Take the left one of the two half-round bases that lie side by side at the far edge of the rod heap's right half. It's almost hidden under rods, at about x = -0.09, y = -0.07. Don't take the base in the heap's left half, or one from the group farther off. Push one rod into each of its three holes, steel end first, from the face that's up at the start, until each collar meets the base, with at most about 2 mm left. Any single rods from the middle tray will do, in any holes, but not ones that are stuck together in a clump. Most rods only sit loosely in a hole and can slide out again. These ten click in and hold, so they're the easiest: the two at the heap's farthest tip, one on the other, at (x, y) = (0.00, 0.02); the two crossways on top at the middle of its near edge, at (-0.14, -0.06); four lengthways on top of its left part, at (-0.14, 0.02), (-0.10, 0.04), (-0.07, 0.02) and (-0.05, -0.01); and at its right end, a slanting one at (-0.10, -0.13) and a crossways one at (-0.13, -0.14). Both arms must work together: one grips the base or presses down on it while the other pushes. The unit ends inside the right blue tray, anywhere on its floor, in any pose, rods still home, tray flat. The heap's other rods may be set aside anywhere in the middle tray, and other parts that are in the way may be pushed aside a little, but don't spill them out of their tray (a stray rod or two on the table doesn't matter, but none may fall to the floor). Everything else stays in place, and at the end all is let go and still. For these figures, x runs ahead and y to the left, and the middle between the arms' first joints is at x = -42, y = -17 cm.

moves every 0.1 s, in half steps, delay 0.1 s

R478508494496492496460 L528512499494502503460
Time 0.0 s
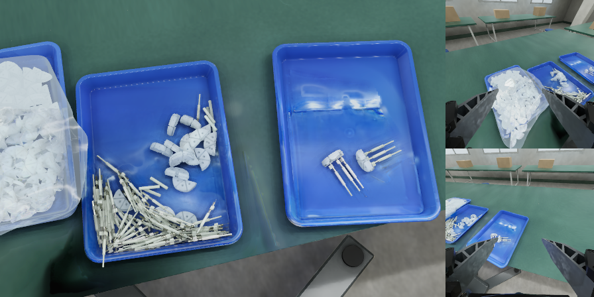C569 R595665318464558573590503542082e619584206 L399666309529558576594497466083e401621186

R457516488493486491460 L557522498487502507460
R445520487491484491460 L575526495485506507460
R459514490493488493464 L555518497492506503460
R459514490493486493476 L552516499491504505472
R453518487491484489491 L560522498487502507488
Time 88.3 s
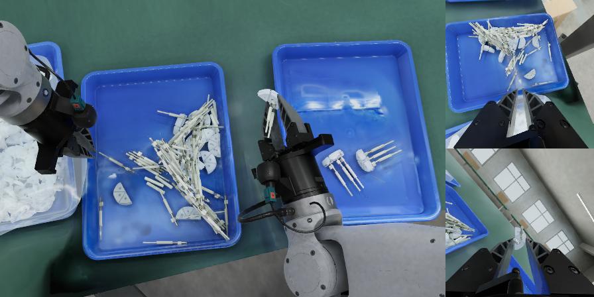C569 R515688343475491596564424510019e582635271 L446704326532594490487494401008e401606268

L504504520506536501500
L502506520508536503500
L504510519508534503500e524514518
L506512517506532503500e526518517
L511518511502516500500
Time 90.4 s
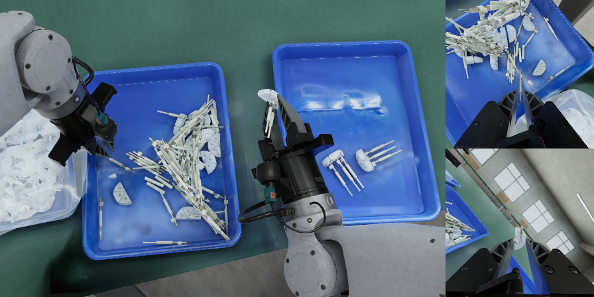C569 R515688343475491596564424510019e582635271 L450716330526595485451500413008e414614277

L506518499
L506518497
L504514496
L504512498
L502512498
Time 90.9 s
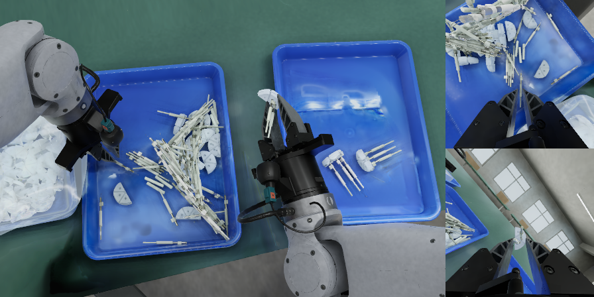C569 R515688343475491596564424510019e582635271 L452720330526595485451500413008e416616277

L502512498
L502512498
L504510498
L502506498
hold
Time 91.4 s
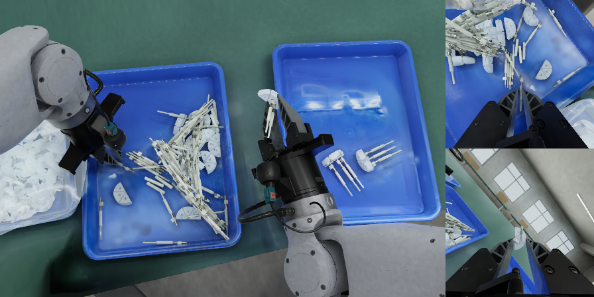C569 R515688343475491596564424510019e582635271 L452723330526595485451499413008e417617277

hold
hold
L500502500500500500491
L500502500500500500491
hold
hold
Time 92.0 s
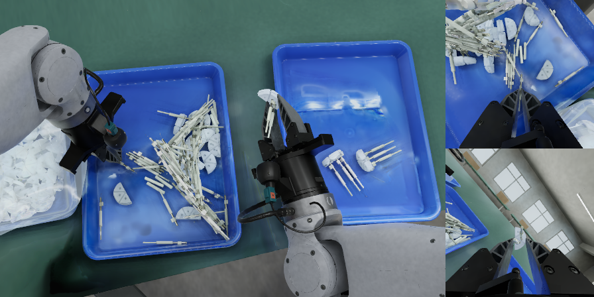C569 R515688343475491596564424510019e582635271 L452723330526595485451500413003e417617277

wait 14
L498490498
L498478498
L500468502
L501464506
L501476506
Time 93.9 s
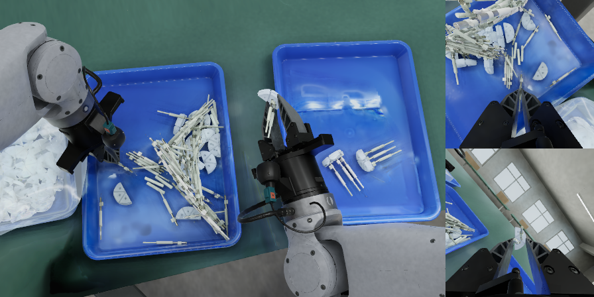C569 R515688343475491596564424510019e582635271 L452719329525595484451499413003e415616277

L501488506
L502494504
L502494504
L500494504
L500494504
L500496504
hold
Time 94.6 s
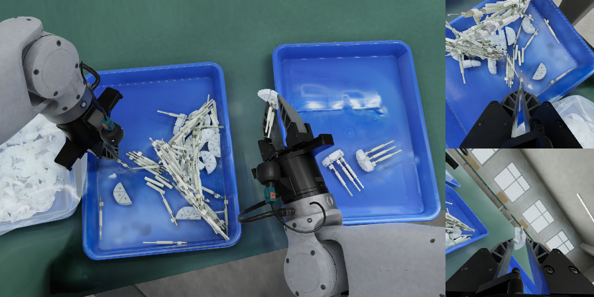C569 R515688343475491596564424510019e582635271 L452717329526595485451499413003e414614276

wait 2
L500466500496486500497
L498432502490472501497
L495414508490468501497
L497416506492468499497
L502420504490468499497
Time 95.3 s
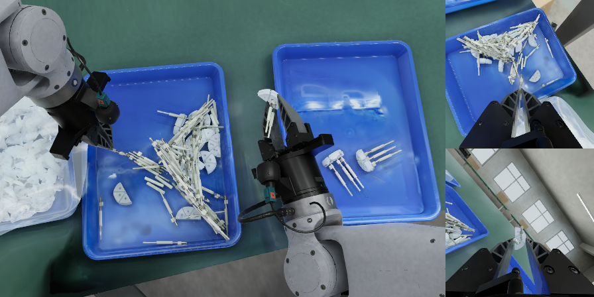C569 R515688343475491596564424510019e582635271 L452704329528594483469492405003e409609275

L504422502490468501497
L516438506490468501497
L522454504490468501497
L530466501490468501497
L536470502490468499497
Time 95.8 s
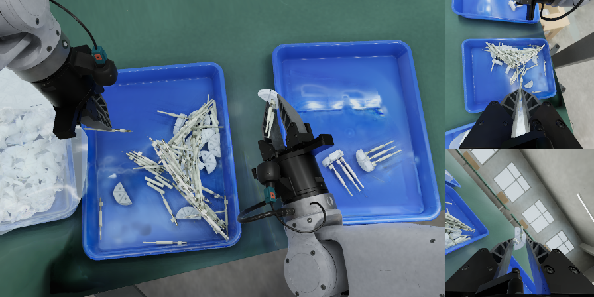C569 R515688343475491596564424510019e582635271 L455688330533593483500482402003e406604274

L538472504490468499497
L538474504490470501497
L542474504490470501497
L542474504490468501497
L542476502488468501497
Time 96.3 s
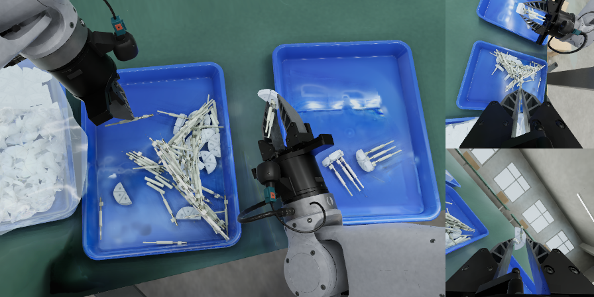C569 R515688343475491596564424510019e582635271 L465681331537591484530472409003e406603275

L544480500488470499497
L544486500490470499497
L544488498490468501497
L544492498488468501497e515418528
L534496503487466507497e521410530
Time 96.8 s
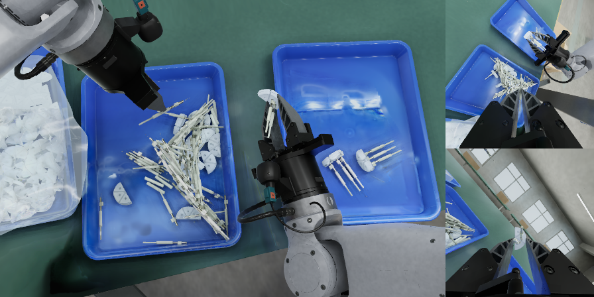C569 R515688343475491596564424510019e582635271 L477676331544589486553462424003e408602276

L536498504485462509497e526428527
L538500504485462509497e526452521
L540504500485462507497
L540506498487466505497
L543504496488470503497e523478514
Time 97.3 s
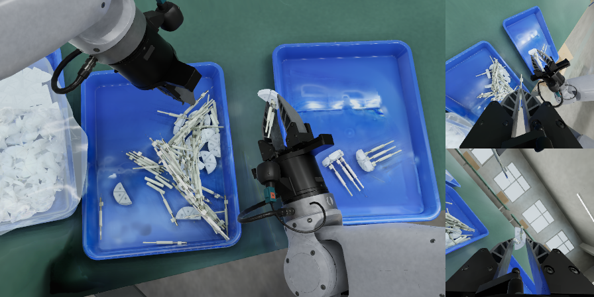C569 R515688343475491596564424510019e582635271 L487675332545589490576456451003e413590282

L544502498490470503497e530466519
L538504500489470505497
L538504498488470503497
L538508498488470503497
L536508498490470503497
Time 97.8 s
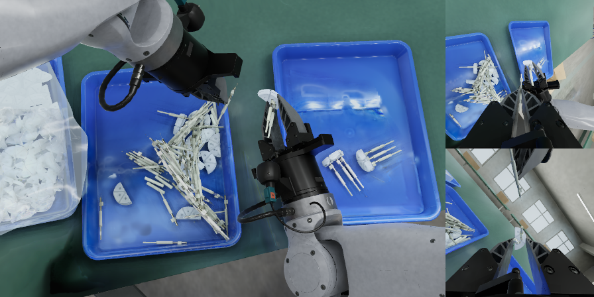C569 R515688343475491596564424510019e582635271 L499675332547588495586452482003e419586285

L537516494492478503497
L535522491494484503497
L523520492494490501497
L513522491e500534500
L509524495e496540498
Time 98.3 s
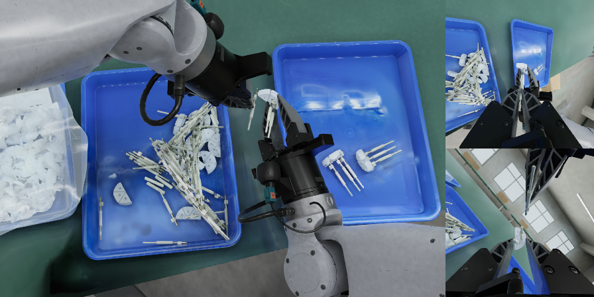C569 R515688343475491596564424510019e582635271 L507678332547588497588453499003e424586287

L511522491
L507518495
L507514495
L506512497e498526498
L504512496e496530496
